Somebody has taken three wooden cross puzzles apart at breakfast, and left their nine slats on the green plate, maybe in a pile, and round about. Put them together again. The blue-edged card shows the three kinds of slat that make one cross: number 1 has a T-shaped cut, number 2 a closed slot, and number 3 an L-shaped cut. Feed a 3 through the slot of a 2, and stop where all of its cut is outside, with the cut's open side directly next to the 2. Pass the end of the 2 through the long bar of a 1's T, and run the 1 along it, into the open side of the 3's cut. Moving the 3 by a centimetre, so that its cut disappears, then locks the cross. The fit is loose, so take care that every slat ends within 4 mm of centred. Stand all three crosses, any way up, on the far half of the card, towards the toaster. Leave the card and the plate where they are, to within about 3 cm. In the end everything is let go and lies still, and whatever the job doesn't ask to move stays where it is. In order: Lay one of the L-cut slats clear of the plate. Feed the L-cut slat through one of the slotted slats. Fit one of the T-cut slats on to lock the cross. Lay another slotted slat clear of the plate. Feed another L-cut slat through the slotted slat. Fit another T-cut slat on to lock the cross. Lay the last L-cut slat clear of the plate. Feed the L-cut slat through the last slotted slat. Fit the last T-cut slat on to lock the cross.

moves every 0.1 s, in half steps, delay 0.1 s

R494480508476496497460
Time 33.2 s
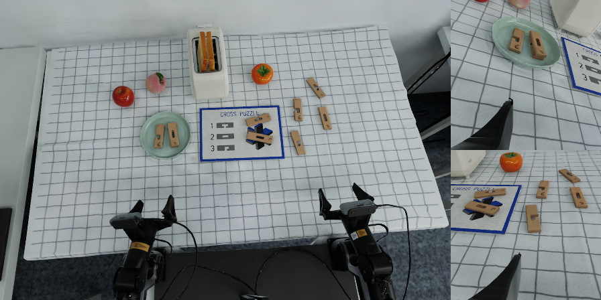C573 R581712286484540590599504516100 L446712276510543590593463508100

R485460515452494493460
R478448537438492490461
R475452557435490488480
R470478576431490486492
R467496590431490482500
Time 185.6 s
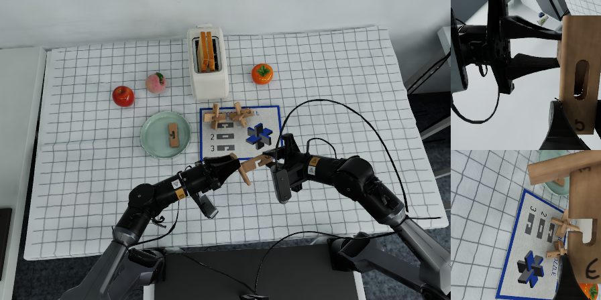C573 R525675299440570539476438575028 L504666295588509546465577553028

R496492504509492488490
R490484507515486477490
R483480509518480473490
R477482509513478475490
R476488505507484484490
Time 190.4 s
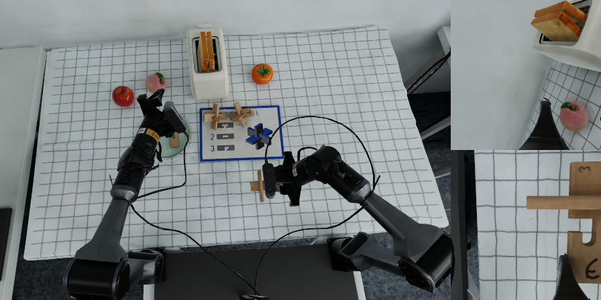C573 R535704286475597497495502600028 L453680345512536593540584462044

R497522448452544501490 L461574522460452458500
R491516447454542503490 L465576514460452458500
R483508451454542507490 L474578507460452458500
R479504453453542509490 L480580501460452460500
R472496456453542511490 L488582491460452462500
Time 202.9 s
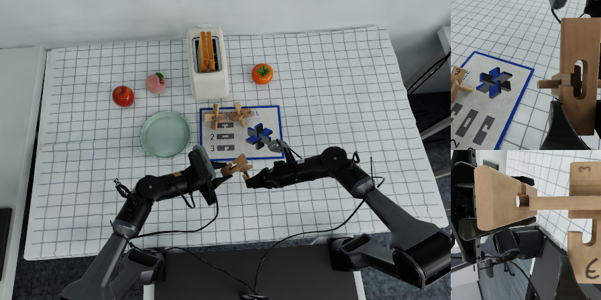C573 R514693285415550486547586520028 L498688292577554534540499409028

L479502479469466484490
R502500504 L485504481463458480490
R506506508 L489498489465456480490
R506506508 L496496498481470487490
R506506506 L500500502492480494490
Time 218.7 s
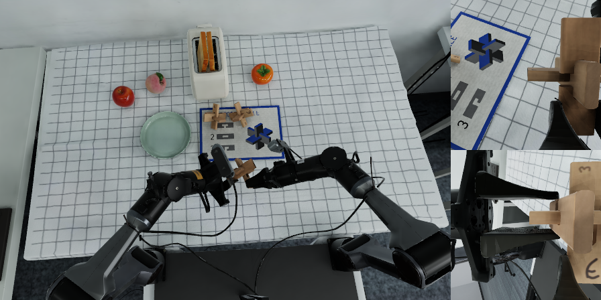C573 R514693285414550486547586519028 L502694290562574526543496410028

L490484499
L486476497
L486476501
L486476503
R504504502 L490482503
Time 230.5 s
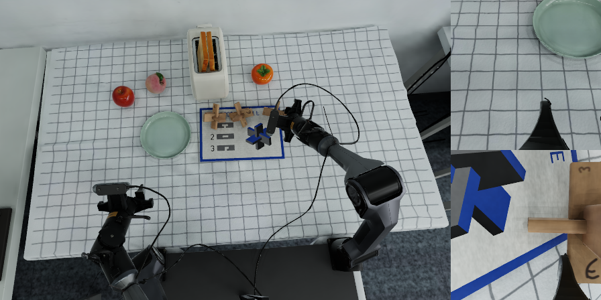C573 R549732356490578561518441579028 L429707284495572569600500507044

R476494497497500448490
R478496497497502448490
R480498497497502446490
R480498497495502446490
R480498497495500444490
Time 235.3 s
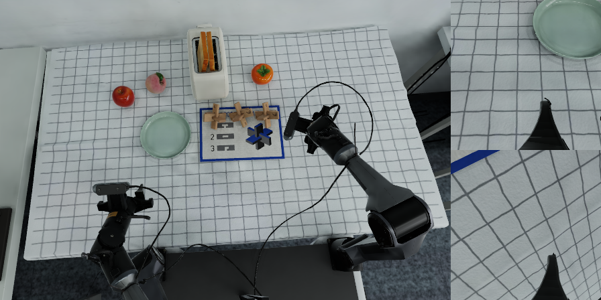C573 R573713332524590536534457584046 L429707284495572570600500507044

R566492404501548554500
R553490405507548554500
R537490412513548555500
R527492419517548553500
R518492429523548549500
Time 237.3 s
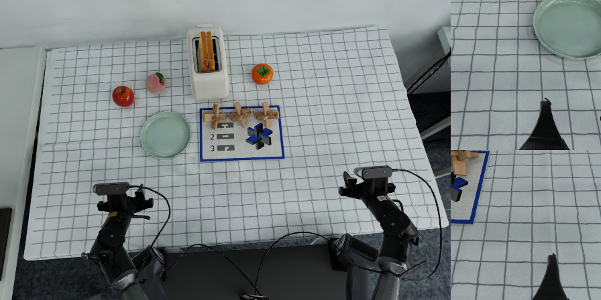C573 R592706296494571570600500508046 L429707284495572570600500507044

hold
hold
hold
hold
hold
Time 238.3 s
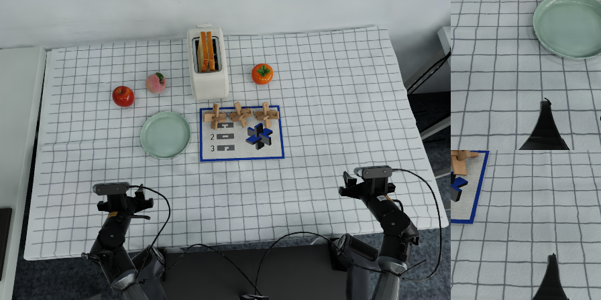C573 R592706296494572570600500508046 L429707284495572570600500507044

hold
hold
hold
hold
hold
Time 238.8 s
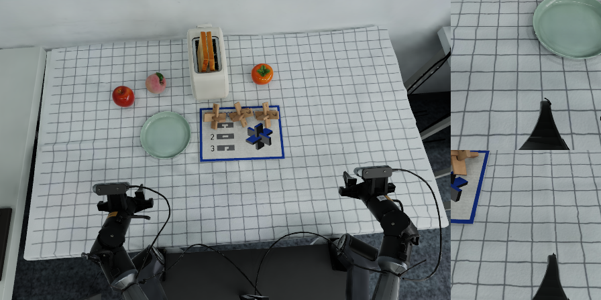C573 R592706296494572570600500508046 L429707284495572570600500507044

done
